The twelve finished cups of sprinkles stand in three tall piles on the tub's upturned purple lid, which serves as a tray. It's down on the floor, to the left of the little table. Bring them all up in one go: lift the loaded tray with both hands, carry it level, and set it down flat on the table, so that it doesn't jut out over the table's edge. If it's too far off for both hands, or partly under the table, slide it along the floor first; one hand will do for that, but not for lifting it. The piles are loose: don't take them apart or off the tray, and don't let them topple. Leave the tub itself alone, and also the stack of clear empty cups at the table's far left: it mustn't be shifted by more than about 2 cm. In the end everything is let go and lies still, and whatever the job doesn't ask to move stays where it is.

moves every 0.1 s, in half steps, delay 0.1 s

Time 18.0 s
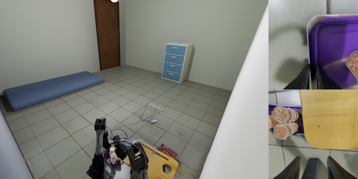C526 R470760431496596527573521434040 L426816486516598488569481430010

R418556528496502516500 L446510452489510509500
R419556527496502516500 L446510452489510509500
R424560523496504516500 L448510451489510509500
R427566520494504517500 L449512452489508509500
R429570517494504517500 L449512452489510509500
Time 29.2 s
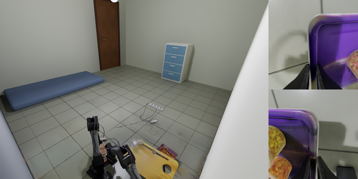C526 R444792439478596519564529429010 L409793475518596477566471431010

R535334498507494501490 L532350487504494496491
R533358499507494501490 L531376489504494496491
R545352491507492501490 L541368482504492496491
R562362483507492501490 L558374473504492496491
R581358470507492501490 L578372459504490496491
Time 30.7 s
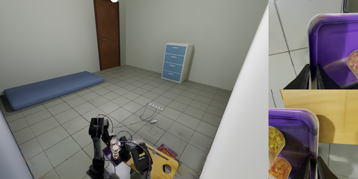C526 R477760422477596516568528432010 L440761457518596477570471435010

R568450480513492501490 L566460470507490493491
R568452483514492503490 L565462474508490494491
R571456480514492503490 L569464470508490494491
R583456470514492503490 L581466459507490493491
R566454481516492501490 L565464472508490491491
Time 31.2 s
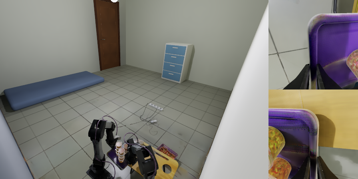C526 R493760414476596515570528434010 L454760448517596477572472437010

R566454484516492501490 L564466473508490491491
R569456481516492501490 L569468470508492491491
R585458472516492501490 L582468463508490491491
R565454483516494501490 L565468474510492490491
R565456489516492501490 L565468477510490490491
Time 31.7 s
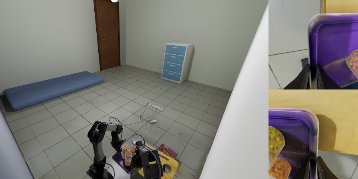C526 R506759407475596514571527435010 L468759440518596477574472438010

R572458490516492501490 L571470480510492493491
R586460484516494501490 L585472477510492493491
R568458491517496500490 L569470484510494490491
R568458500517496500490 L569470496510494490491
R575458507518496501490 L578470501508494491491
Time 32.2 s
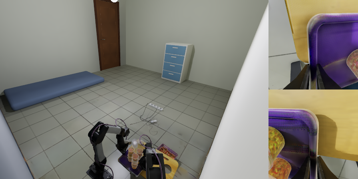C526 R518759403475596512573527437010 L478759435518596478575472440010

R592458507518496501490 L595470501508494491491
R571458511518496501490 L574472505508494491491
R568458520518494501490 L571474511508492491491
R571460531518494501490 L572474518507494493491
R584460535518494501490 L586474524508494494491
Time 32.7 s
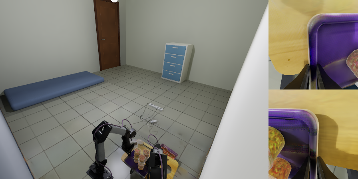C526 R533760402474596511573527438010 L493759433518596478576472441010

R589468535520494500490 L592482527510492493491
R584472535520494500490 L583488524510492493491
R559472531518494501490 L559486520510492493491
R544480530518494501490 L548492520510494493491
R535482530520496500490 L538496518510496493491
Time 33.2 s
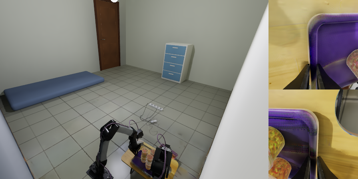C526 R546763404474596511574527439010 L506762434519596478577472443010

R531482528520498500490 L537496520510496493491
R526480528520498500490 L531494523511496491491
R520480528521498499490 L524492521511496491491
R516484527520498500490 L518494518510496493491
R511488523518498501490 L517498517510496493491
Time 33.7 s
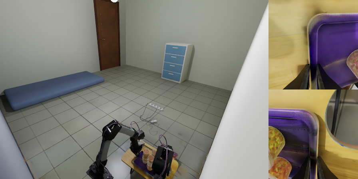C526 R550766404474596511575527439010 L509766435520596479577472443010

R507492521517498503490 L513500516508496494491
R506496520517498503490 L510502513507496496491
R503500517516498504490 L509502511507496496491
R501504516516500504490 L507504510507496496491
R501506516514500503490 L507506510506496497491
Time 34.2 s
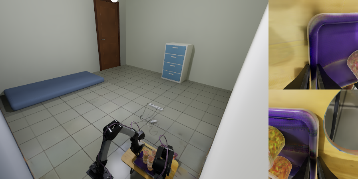C526 R551766405475596513575528440010 L510768436521596480576471442010

R501510516514500503490 L504510507506496497491
R501510516514500503490 L504510507506496497491
R501510516514500503490 L504508507506496497491
R501510516513500504490 L504508507506496497491
R501510516514500503490 L504508507506496497491
R501510516514500503490 L504508507506496497491
R501510516514500503490 L504508507506496497491
R501510516514500503490 L504508507506496497491
R501510516514500503490 L504508507506496497491
R501510516514500503490 L504508507506496497491
R501510516514500503490 L504508507506496497491
R501510516514500503490 L504508507506496497491
R501510516514500503490 L504508507506496497491
R501510516514500503490 L504508507506496497491
R501502507514500503514 L501502504506496497514
R501494501514500503500 L499494501506496497500
R501490501513500501505 L500492500506496497506
R501486499508498500495 L506488497506498497495
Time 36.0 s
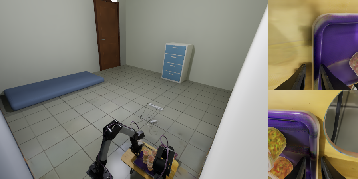C526 R551767406472595516573532440021 L509768436521596480577471443021

R503480497506498497500 L506482500506498497500
R506472497506498497500 L503476503507500499500
R510456493506498497513 L499458507507500499513
R516440490506498497513 L494440508507500499513
R523414483506498497516 L492414514507500496516
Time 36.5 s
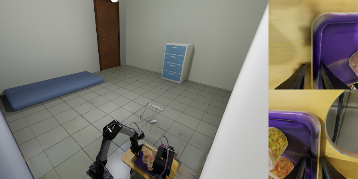C526 R551766406471594516574532441029 L509768436519596479578472444030

R528390480507498496509 L490390521508500494509
R530382482508498494505 L496376530513500490505
R523390480508496494500 L497378531514500489500
R510420479506496497500 L496410521513500490500
R503444477 L496436513510500493500
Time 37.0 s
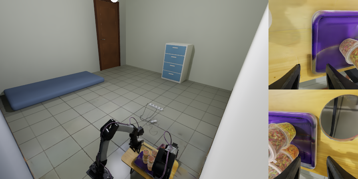C526 R556753405472594518574533441038 L507755437519596479578472444038

R500456483 L499452513510500493500
R503458489507498496500 L504454516511500491500
R504458493508498494500 L507454518514500489500
R506458494508500494500 L511454520514500489500
R506462497508500494500 L511456520513500487500
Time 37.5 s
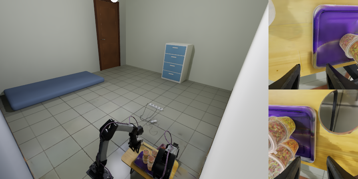C526 R555751402471594516574533441038 L505753437518596478578473444038

R504474499507500496500 L510466516510500490500
R501486501 L504484507504500496500
R501496501
L499504499
hold
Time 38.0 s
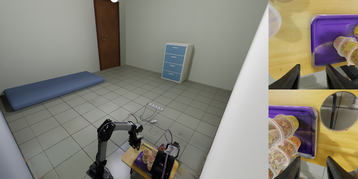C526 R556748402473594519575533442038 L507749439522596483577472442038

hold
hold
hold
hold
hold
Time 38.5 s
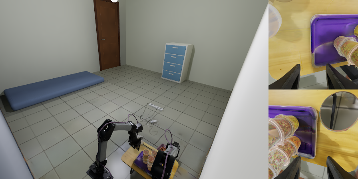C526 R556748402473594519575533442038 L506749439522596483577472442038

hold
hold
hold
hold
hold
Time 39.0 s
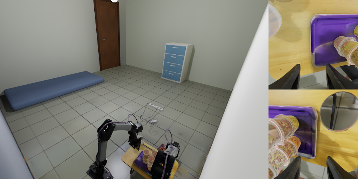C526 R556748402473594519575533442038 L507749439522596483577472442038

hold
hold
hold
hold
hold
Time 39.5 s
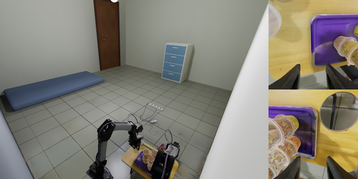C526 R556748402473594519575533442038 L506749439522596483577472442038

done
